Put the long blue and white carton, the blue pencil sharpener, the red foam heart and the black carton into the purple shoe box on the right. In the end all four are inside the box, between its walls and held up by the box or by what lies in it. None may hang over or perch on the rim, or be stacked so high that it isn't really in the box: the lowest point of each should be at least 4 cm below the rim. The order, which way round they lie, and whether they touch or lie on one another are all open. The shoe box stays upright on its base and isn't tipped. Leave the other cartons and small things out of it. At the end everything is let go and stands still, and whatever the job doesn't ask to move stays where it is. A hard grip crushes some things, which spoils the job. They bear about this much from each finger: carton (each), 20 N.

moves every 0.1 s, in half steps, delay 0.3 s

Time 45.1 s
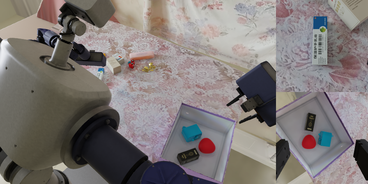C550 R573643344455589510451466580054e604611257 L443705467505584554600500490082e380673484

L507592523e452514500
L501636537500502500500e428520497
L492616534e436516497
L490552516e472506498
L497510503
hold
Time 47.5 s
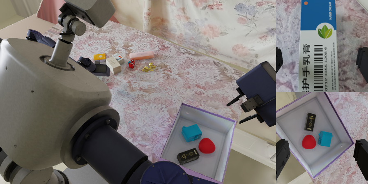C550 R573643344455589510451466580054e604611257 L444733477506584555599500489062e367675484

L501506504500500500494
L501508504500500500495
L499506502
L499504502
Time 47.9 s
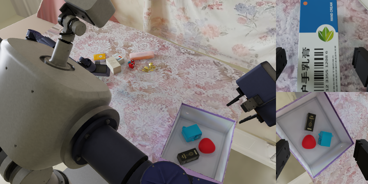C550 R573643344455589510451466580054e604611257 L444734478506584555599500489055e366675484

hold
hold
hold
hold
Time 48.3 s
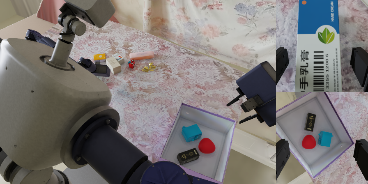C550 R573643344455589510451466580054e604611257 L444735479506584555599500489052e366675484

L500500500500500500495
L500500500500500500495
L500500500500500500494
L500500500500500500494
L500500500500500500494
L500500500500500500494
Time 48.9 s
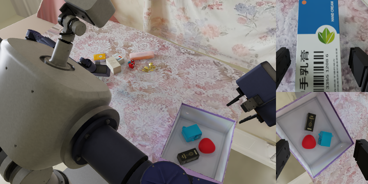C550 R573643344455589510451466580054e604611257 L444735479506584555599500489048e366675484

L500500500500500500494
L500500500500500500494
L500500500500500500494
L500500500500500500494
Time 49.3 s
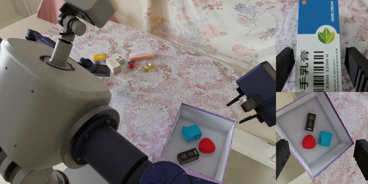C550 R573643344455589510451466580054e604611257 L444735479506584555599500489042e366675484

L500500500500500500494
L500500500500500500494
L500500500500500500494
L500500500500500500494
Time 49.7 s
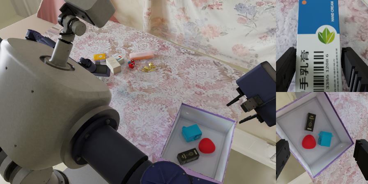C550 R573643344455589510451466580054e604611257 L444735479506584555599500489035e366675484

L500500500500500500494
L500500500500500500495
L500500500500500500495
L500500500500500500507
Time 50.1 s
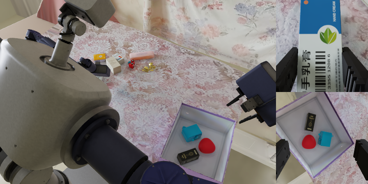C550 R573643344455589510451466580054e604611257 L444735479506584555599500489031e366675484

hold
hold
hold
L502468501e508492506
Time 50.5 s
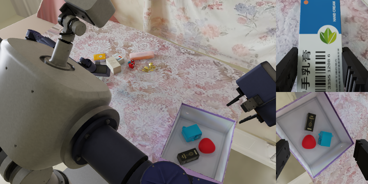C550 R573643344455589510451466580054e604611257 L444735479506584555599500489031e366675484

L506398500e524474516
L504350501e534462523
L500376500e529466518
L498446501e513484509
L499490498
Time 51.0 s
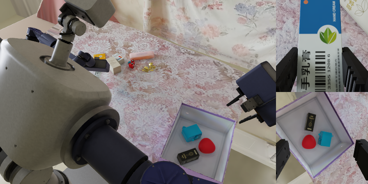C550 R573643344455589510451466580054e604611257 L444722479505584554599501489031e368673486

hold
hold
hold
hold
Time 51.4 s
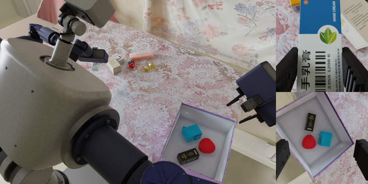C550 R573643344455589510451466580054e604611257 L444711479506583555599500489031e371669488

L508500498500502500500e504498501
L529502487496510501500e521496500
L560506471492522502500e541494498
L589504456490532503500e561488496
L613502440490542503500e582482494
L630498425490548503500e595474488
L645492405489554504500e609466481
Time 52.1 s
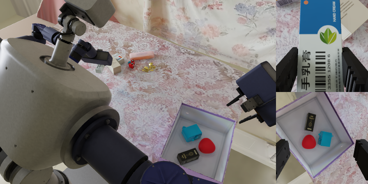C550 R573643344455589510451466580054e604611257 L456712473512586549597501474031e380667487

L651482391490560503500e615458473
L657474372492566500500e620448463
L653466359493568498500e620440455
L644458349497568497500e615434446
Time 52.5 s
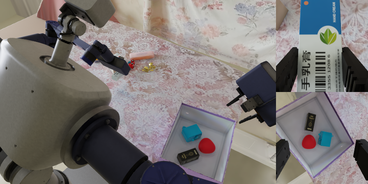C550 R573643344455589510451466580054e604611257 L482711457525590536581501442031e398662484

L636452337498568494500e614428434
L624448332500566492500e603428427
L610448332503564489500e592428419
L595448333503560489500e581430417
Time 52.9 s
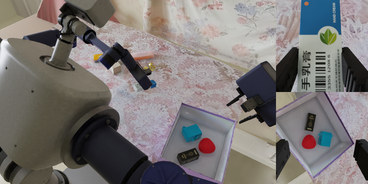C550 R573643344455589510451466580053e604611257 L514704426539591515542498409031e423649474

L580448339505556488500e570434414
L565452350504550486500e556440416
L551460365504544486500e544450424
L542466385504538486500e533458431
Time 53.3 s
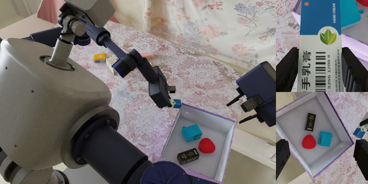C550 R573643344455589510451466580053e604611257 L536694391548587496495498400031e441635458

L528472408505528488500e524468442
L519480431504520493500e518476455
L511490461503512495500e509486474
L504496486e503496491
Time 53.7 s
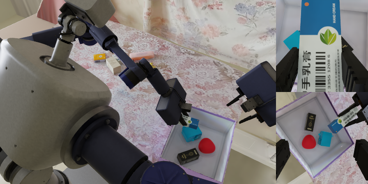C550 R573643344455589510451466580053e604611257 L547686364553583483464503407031e450625443

hold
hold
hold
hold
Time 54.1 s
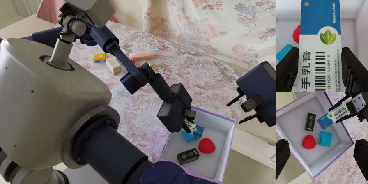C550 R573643344455589510451466580053e604611257 L549684357554581480458506410031e452623437

L506518500499500502500e502512493
L525566499497498505500e505546475
L538620495496496507500e506580452
L537654484494498508500e503600434
L527656479494498508500e497598428
L516632478497498505500e492582433
L505584482e492550454
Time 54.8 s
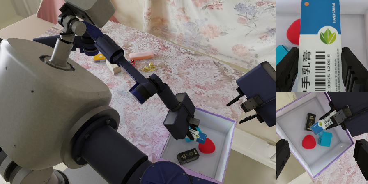C550 R573643344455589510451466580053e604611257 L555701357552583479459503409031e453633431

L499532490e497520482
L499506496
hold
hold
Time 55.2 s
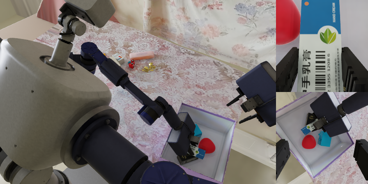C550 R573643344455589510451466580053e604611257 L558725354550584478459500409031e452648420

hold
L500500500500500500514
L500500500498500501514
L500500500500500500507
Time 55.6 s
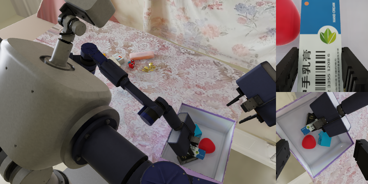C550 R573643344455589510451466580053e604611257 L558725354550584478459501409031e452648419

hold
hold
hold
hold
